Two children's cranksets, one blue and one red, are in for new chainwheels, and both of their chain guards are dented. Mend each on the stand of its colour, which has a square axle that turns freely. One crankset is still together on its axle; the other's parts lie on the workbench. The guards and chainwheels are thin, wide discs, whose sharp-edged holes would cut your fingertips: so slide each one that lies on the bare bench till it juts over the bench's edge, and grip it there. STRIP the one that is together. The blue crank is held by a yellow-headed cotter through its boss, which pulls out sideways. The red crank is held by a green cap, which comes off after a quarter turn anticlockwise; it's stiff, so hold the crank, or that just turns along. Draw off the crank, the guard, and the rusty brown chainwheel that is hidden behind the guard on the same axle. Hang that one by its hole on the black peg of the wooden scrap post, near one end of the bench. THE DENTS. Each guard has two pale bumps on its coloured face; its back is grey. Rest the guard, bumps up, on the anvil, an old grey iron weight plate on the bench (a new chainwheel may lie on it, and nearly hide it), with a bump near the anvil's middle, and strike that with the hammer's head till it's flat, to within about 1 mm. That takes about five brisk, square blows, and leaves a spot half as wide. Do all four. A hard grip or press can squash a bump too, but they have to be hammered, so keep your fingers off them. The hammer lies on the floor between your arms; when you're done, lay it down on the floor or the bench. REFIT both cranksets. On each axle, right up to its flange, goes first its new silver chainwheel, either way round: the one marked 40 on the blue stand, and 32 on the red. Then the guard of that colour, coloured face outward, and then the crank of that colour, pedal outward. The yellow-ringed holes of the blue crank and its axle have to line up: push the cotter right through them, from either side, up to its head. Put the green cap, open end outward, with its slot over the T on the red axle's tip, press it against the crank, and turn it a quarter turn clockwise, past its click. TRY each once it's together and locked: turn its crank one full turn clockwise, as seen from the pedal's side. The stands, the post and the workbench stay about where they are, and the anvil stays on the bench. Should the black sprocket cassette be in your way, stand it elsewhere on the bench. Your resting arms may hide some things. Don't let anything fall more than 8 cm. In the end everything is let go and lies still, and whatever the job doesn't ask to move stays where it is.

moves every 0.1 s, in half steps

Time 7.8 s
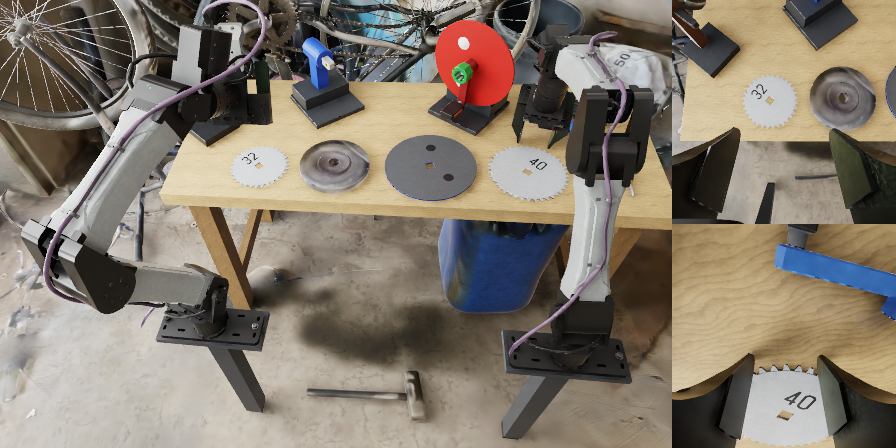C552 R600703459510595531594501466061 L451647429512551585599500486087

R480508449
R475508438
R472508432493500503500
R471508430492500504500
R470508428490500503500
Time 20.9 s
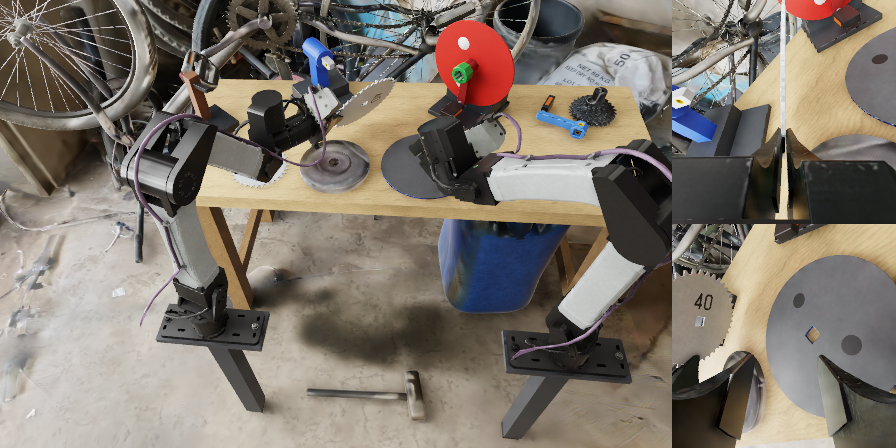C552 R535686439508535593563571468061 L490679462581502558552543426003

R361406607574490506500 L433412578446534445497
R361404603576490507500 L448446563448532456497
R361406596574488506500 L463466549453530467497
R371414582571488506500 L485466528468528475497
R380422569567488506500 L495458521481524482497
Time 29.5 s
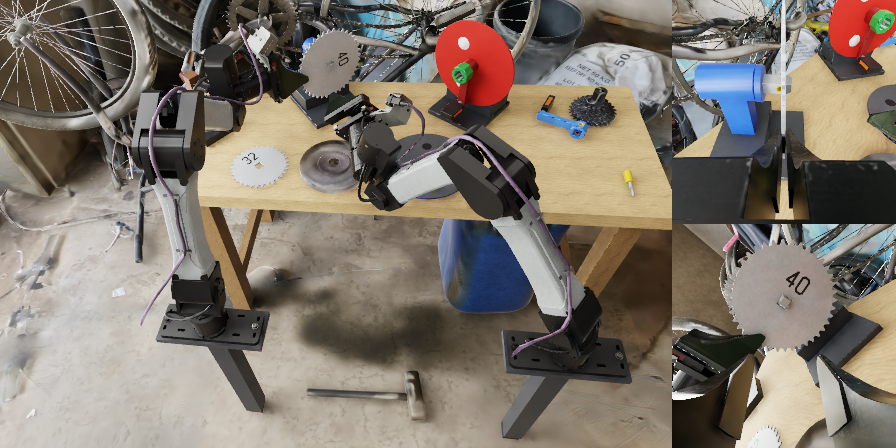C552 R495672467493475597563574524061 L473670484585496552553501415003

L501502506499504502497
L496500512499504504497
L492498521499504504497
L489498526498502506497
L486498527498502506497
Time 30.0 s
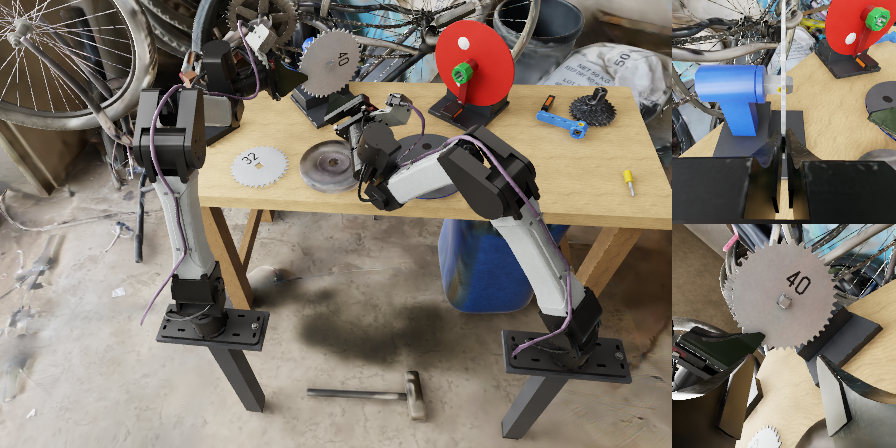C552 R495672467493475597563574524061 L472670485587497549549501413003

L485498528497500508497
L485498528497500508497
L489498522
L494500515
L496502509
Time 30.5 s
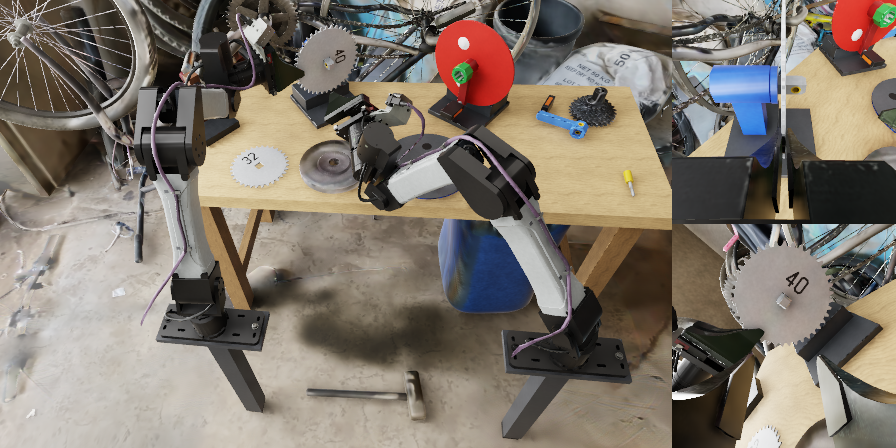C552 R495672467493475597563574524061 L471669488587500549549501413003

L496500509
L496502509
L497502508
L498502506
L499502504
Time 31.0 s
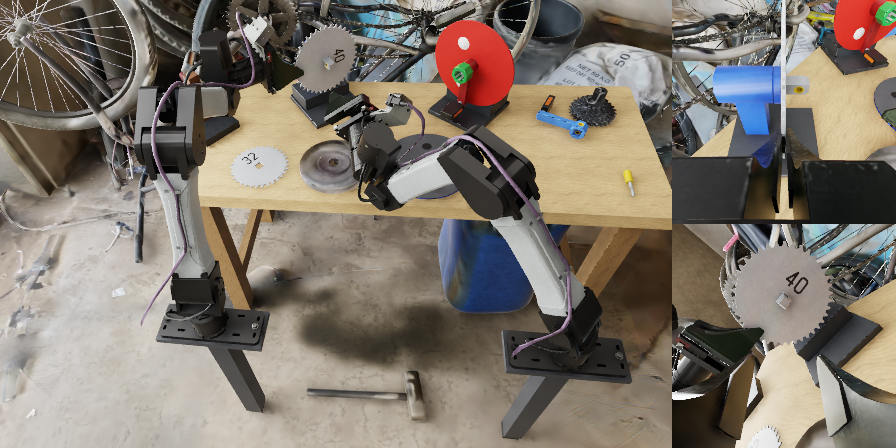C552 R495672467493475597563574524061 L470669489587501549549502413003

hold
hold
hold
hold
L502502501500500500529
L503502500500500500529
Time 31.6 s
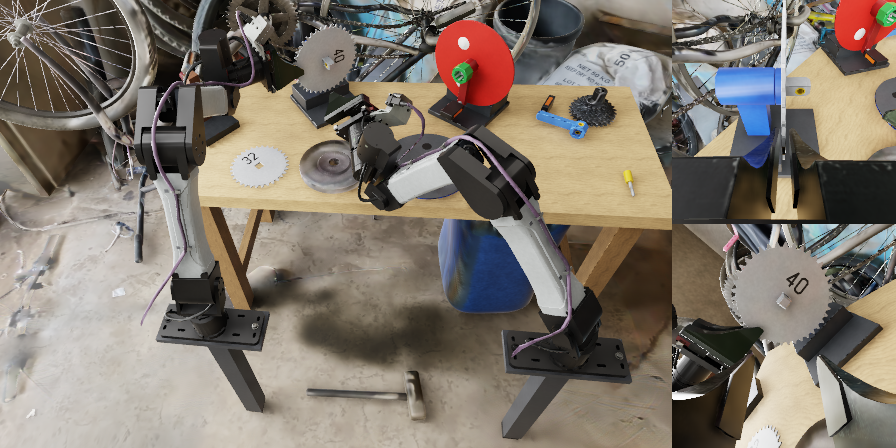C552 R495672467493475597563574524061 L470668490587500549549503413020

L501506498498500499522
L501518496
L502520494493500500500
L502520494493500500500
L502520494493500500500
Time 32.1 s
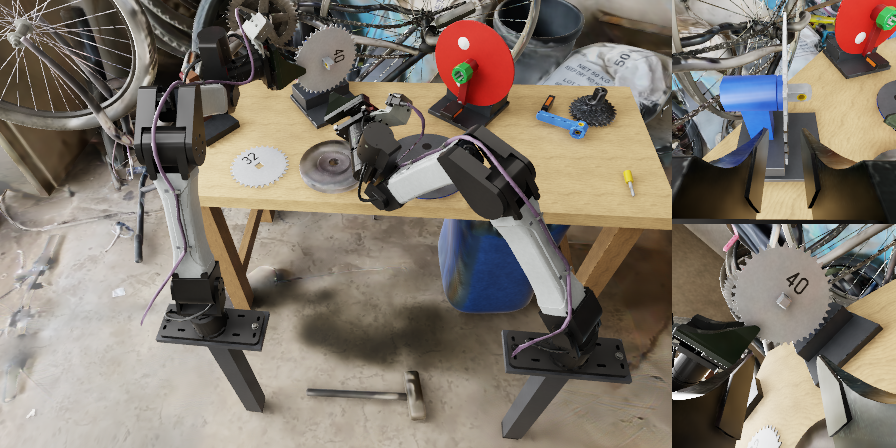C552 R495672467493475597563574524061 L470667490587499549549505413031

L483520483493500500500
L464516475493500500500
L450506470
L445482466
L467466467508506499500
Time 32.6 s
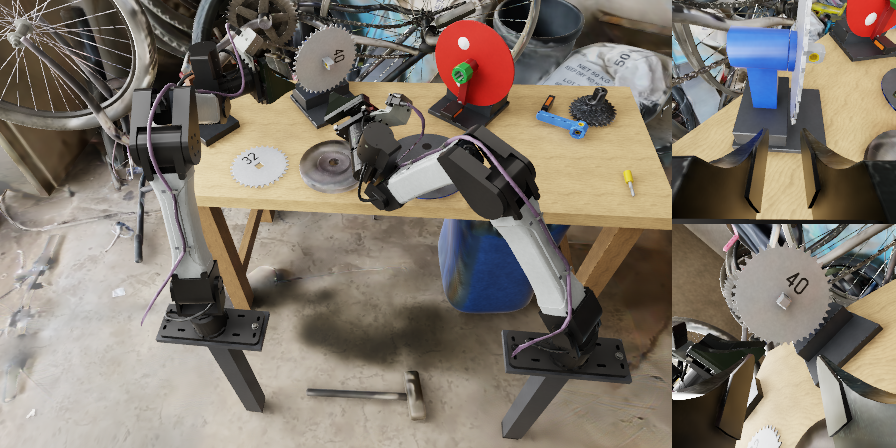C552 R495672467493475597563574524061 L462675488585504552552497415031

L489452470513508499500
L505448476513510499500
L506454477510508500500
L505458479510508500500
L505458479510508500500
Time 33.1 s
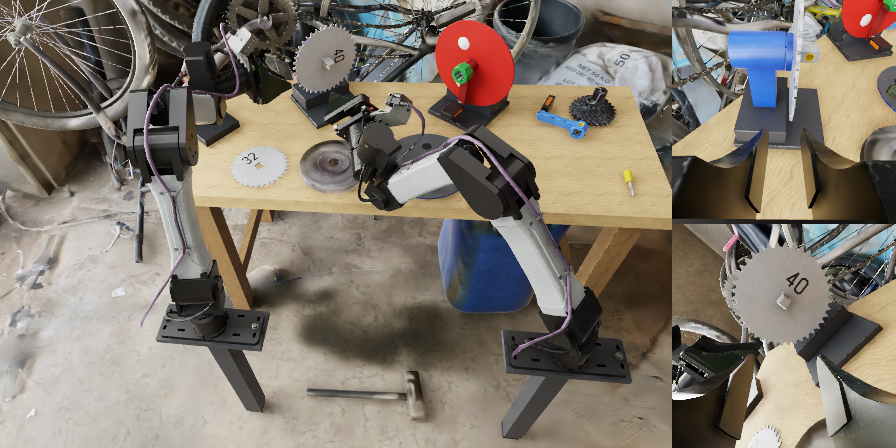C552 R495672467493475597563574524061 L461673486586502551551499414031

L504462483507506500500
L503478490
L501496496
L499508502
L499508502
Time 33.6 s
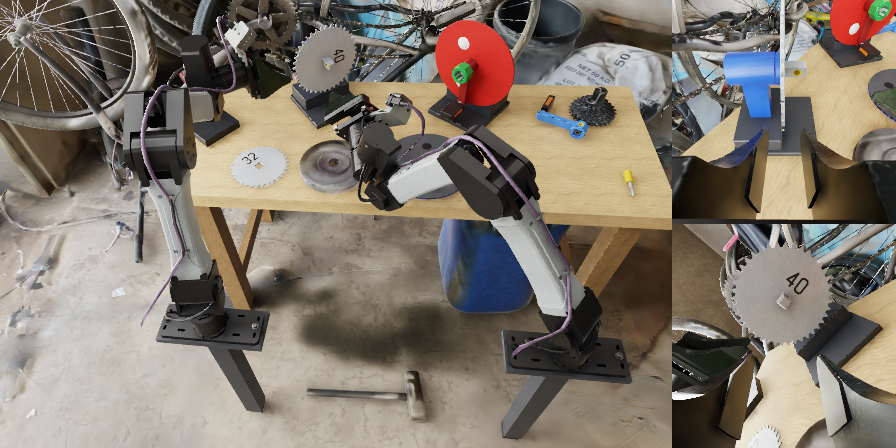C552 R495672467493475597563574524061 L462668484587500549549503413031

L499508502
L498508503
L498508503
L499508502
L499508502
L499508502
L498508503
L499508502
L499506502
L498506503
L498504503
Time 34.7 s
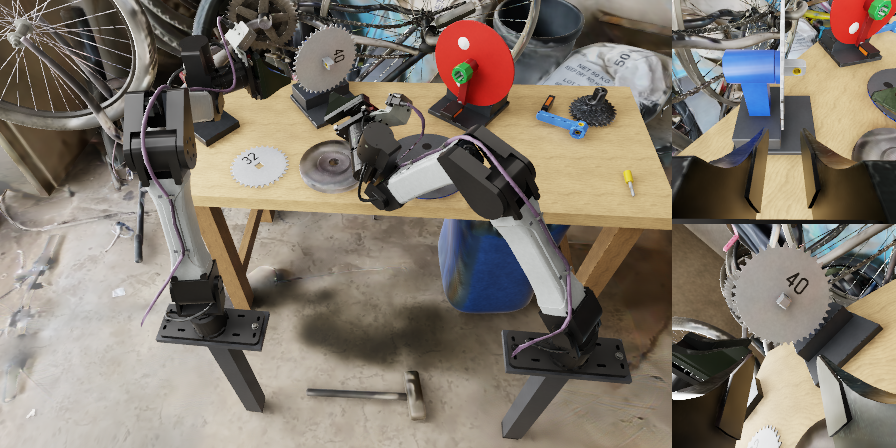C552 R495672467493475597563574524061 L462669484587501549549502413031

L498504503
L500504503
L500502503
R511500505494496488500
R523502509486492478500
R537506514474482460500
R545510520467474450500
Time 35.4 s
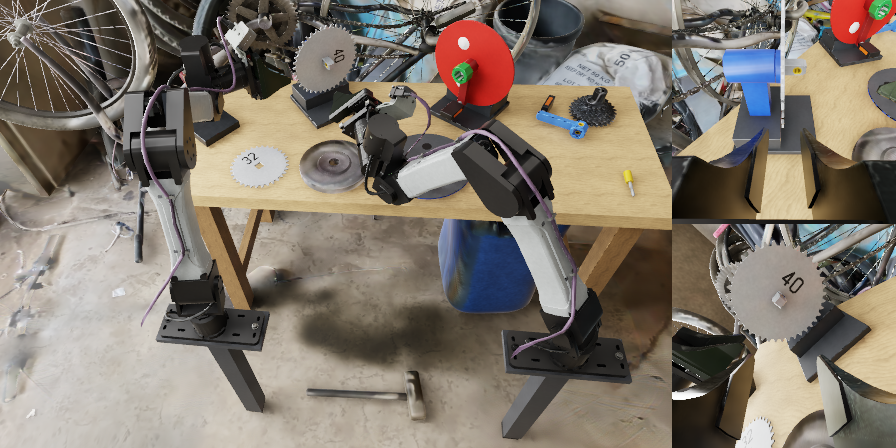C552 R499670467488482598569569521061 L462669484587501549549502413031

R551530524459468437500
R549554520452464427500
R542582513445458419500
R539592508441456417500
R543580506443454418500
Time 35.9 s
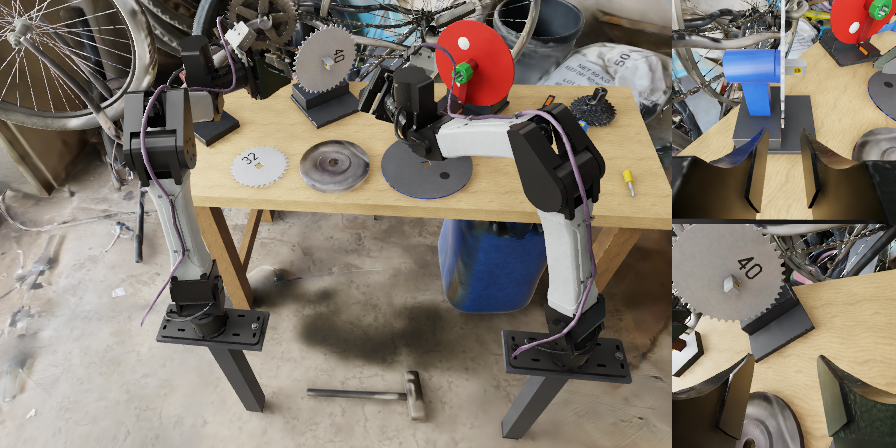C552 R511675472472518594589543518061 L462669484587501549549502413031

R549566500443454421500
R552562495445454422500
R555570492444454424500
R545600488445458429500
R539638486442462432500
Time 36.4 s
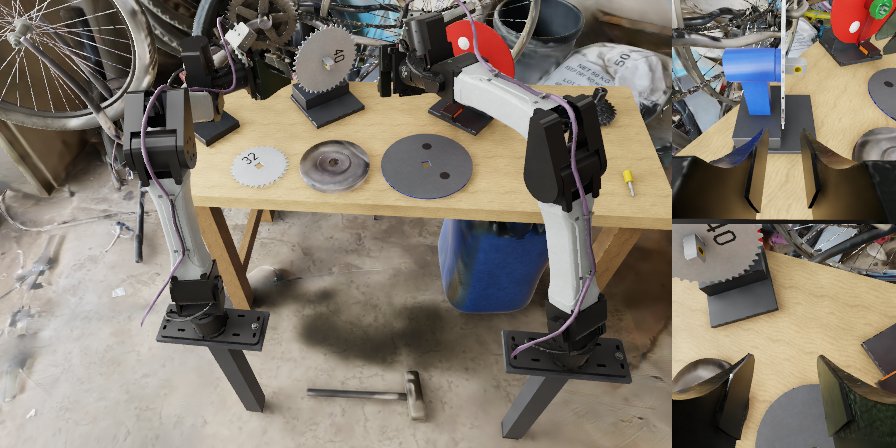C552 R521672475468550581594511531061 L462669484587501549549502413031

R529652479448470446500
R521634481459476461500
R515608486473484476500
R509584501485490487500
R504568508490492493500
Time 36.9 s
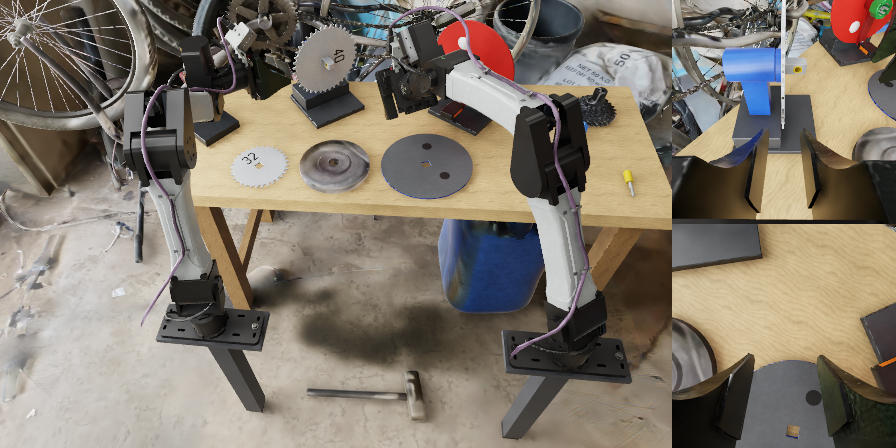C552 R523686471472568568592500539061 L462669484587501549549502413031

R503566510489494495500
R502560511491494496500
R502554514492496497500
R502554514492496497500
R502554514492496497500
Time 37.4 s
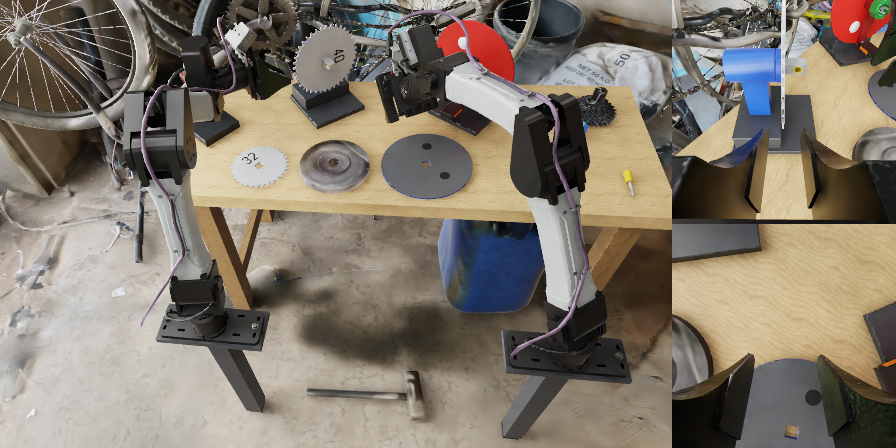C552 R524688471472569566592499540061 L462669484587501549549502413031

R501550513494496498500
R499534509
R497510505
R495496504
R496494502
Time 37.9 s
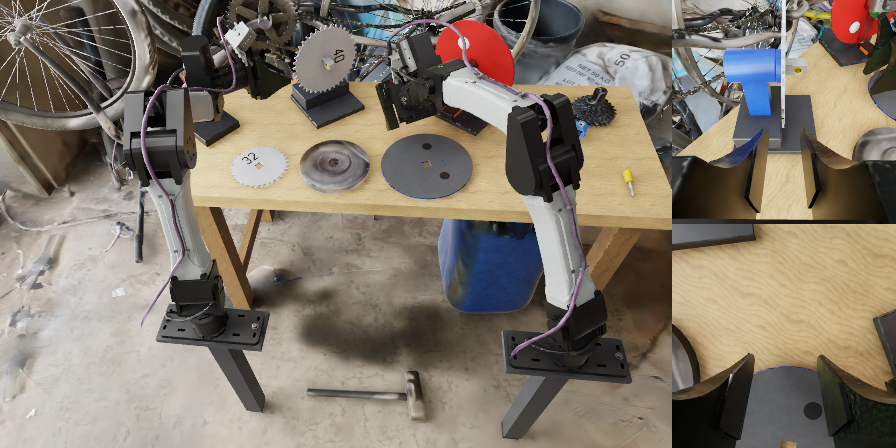C552 R524694472471571564591500541061 L462669484587501549549502413031

hold
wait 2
R503510500498502499500
R506522499498504499500
R507532500
R508536499
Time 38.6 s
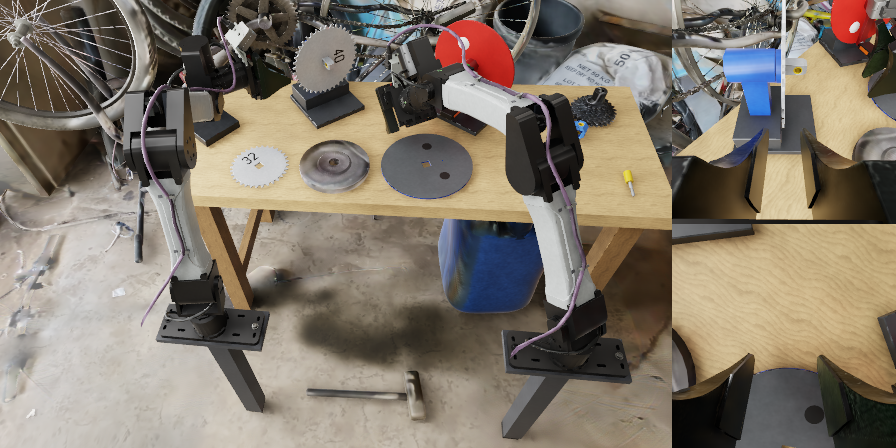C552 R524697472471572563591500541061 L462669484587501549549502413031

R506530502
R505524503
R504514505
R504506505
R504498505
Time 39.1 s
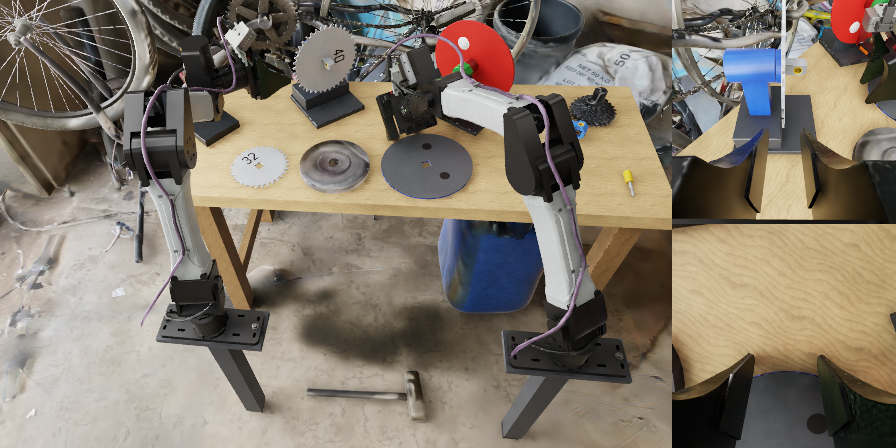C552 R524701471471572563591500541061 L462669484587501549549502413031

R504500505
R505502503
R506502502
R504502501
R504502501
R504502501
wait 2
R503506492
R504510488
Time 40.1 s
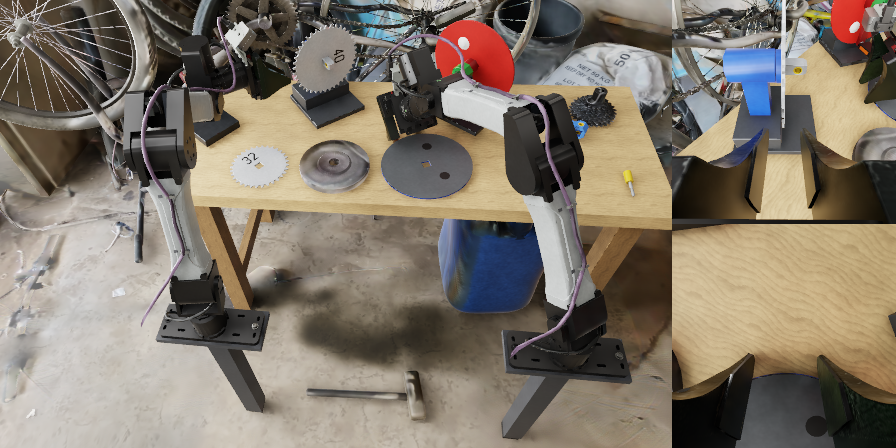C552 R525701472471571565591500541061 L462669484587501549549502413031

R505512482
R510516473
R513518460495500497500
R515520452492500494500
R519522438487500494500
